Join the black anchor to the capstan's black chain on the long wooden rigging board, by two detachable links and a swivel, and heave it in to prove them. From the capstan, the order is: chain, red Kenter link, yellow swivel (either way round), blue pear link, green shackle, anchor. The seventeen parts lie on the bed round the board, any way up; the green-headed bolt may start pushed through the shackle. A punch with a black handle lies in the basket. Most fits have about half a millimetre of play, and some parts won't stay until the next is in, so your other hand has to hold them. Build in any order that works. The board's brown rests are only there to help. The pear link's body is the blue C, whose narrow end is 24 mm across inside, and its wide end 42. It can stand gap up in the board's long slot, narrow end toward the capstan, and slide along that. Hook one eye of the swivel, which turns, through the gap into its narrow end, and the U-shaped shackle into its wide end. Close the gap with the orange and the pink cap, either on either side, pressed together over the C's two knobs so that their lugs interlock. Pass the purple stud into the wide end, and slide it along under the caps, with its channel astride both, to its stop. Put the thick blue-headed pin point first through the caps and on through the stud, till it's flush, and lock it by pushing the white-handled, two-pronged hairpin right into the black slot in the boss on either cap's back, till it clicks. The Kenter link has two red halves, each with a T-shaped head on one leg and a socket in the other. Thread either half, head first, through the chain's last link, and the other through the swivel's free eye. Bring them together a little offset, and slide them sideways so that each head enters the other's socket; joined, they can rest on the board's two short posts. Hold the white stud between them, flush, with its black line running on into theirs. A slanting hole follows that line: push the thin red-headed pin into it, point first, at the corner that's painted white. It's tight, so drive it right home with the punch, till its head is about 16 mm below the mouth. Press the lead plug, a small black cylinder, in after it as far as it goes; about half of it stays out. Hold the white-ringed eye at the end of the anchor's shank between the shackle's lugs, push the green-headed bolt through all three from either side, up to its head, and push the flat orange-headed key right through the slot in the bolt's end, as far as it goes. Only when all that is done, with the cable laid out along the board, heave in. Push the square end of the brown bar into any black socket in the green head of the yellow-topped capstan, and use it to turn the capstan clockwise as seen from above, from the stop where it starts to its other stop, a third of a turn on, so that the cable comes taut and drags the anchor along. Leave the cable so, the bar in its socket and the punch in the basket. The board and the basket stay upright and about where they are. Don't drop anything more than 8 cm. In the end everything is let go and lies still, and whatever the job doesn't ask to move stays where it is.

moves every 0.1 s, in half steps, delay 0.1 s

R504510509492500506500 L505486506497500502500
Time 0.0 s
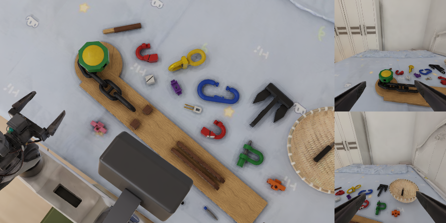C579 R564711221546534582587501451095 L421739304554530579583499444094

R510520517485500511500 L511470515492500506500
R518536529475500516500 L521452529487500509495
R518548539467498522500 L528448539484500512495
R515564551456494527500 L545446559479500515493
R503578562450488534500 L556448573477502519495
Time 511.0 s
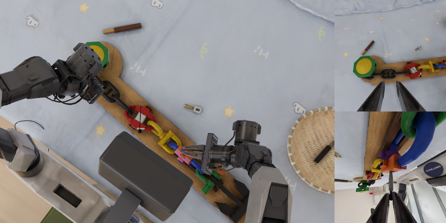C579 R510766272411544515479490403008 L452745318526594523567499426023

R502514496
R504514495
R502512496
R502514496
R502516496
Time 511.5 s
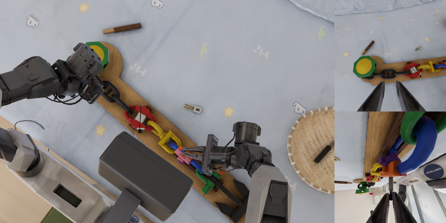C579 R511768272411544515479490403008 L452745318526594523567499426023

R502514496
R502514496
R502514496
R503512498
R502514496
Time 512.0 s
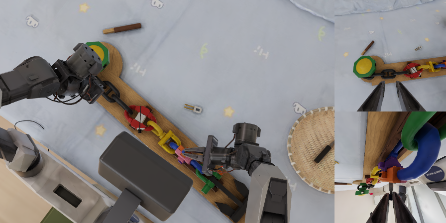C579 R511771271411544515479490403008 L452745318526594523567499426023

R502516496
R502512496
R502514496
R503516498
R502514496
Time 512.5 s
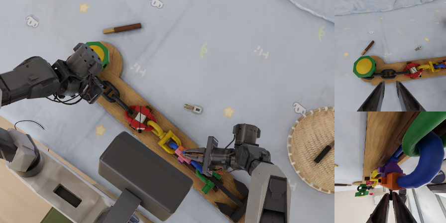C579 R512773271411544515479490403008 L452745318526594523567499426023

R502508496
hold
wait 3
R500502500498500501514
R500502500498500501506
hold
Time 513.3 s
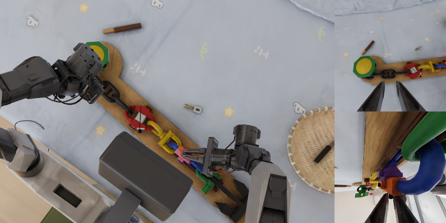C579 R512774271411543515479489403016 L452745318526594523567499426023

hold
hold
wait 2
R512494499
R519488499
R523488501
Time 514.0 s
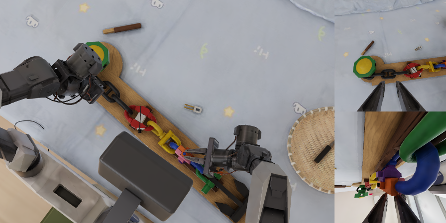C579 R514774270411543514479488403014 L452745318526594523567499426023

R514490502
R511492502
R510492500
R514492499
R514490499
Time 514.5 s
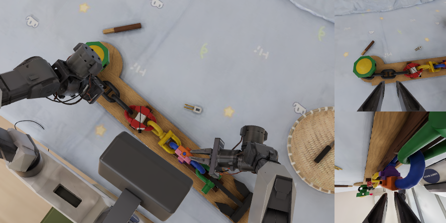C579 R517772270411543514479488403014 L452745318526594523567499426023

R514490499
R508492501
R504494502
R500496503
R500496503
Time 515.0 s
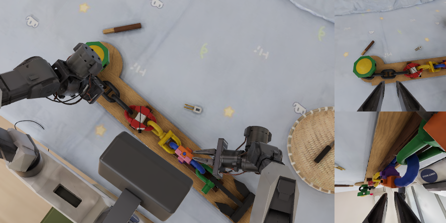C579 R519771270411543514479488403014 L452745318526594523567499426023

R500496503
R500496503
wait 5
R508498494507496492500 L513506498501506502500
R516496488514494485500 L528514497500512503500
R527490480521492477500 L550524493498520504500
R536486474526488471500 L560532491499526506500
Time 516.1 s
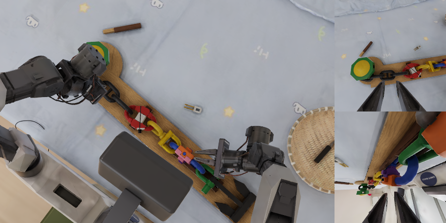C579 R522770267416552515484503401014 L458747317527594521560501420023

R548480470533484464500 L579544487498534507505
R552476467537482458500 L590550484496536508505
R559472462537478453500 L603558482496542508506
R562468460539474449500 L609564480496546508500
R564466458538474447500 L612568480496546508506
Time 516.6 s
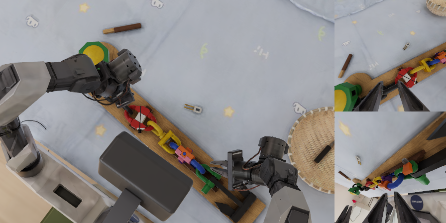C579 R534766260435574519511534406014 L479757315528595511532502405030

R565466457534472445500 L613570479496546508505
R565466457530470443500 L612570477496546508506
R565466457528470443500 L610572477498544507500
R566466454520468443500 L603568479496542505505
R567466453516468441500 L596564479496540505500
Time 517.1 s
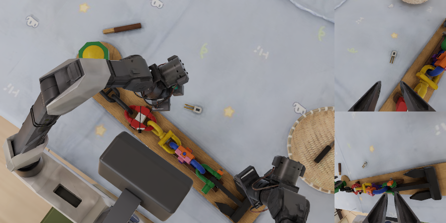C579 R551760249472592526557538427014 L506771311527596499491501400039

R563468457513470443500 L583556484498532504500
R558470458508472447500 L570552484497528502500
R552476462503476453500 L552542487497522502500
R545480467501482460500 L542534489500516503500
R534484472498486470500 L523522491500508503500
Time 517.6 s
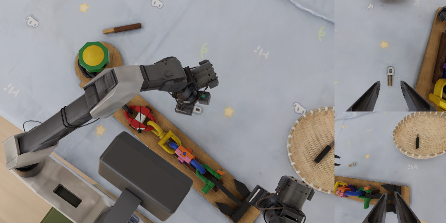C579 R565753240508595529585509448014 L522780309525597492469500405040

R526488478498490477500 L510514493
R515496487499496488500 L499506496
R504500492
R501502494
R501504494
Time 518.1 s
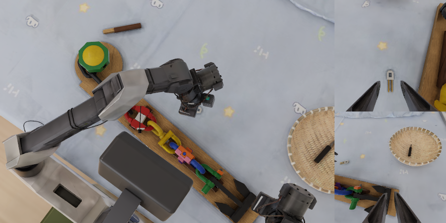C579 R569751238516594529588500452014 L523782308524597491468499405040

R502504496
R502504496
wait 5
L503514500
L506528501
L507542500500502500500
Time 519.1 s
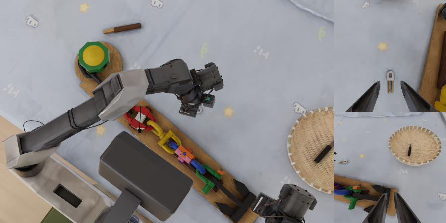C579 R569752238516594529587500452014 L524782308525596492468500405040

L505550496
L499540496
L502534496
L503532498
L506532498
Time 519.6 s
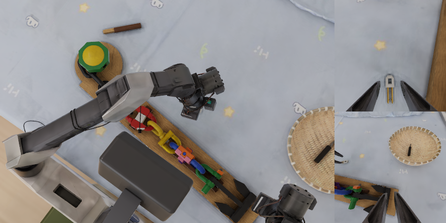C579 R569752238516594529587500452014 L525790307524597491467500406040

L504526499
L503522500500502500500
L503520500
L503520500
L500526500
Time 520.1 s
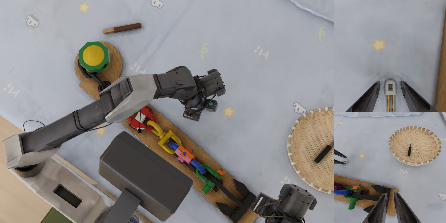C579 R569752238516594529587500452014 L527794307524597491466500406040

L500520500
L498512501
L498508501
L498508501
L498506501
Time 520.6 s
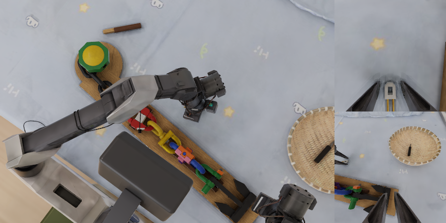C579 R569752238516594529587500452014 L527795306525596491466500406040

L498508501
L498506501
hold
hold
hold
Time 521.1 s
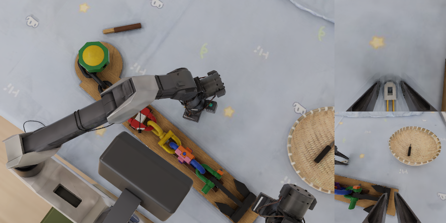C579 R569752238516594529587500452014 L527796307524597491466500406040

hold
L500500500500500500460
L500500500500500500460
L500500500500500500475
L500500500500500500482
L500500500500500500482
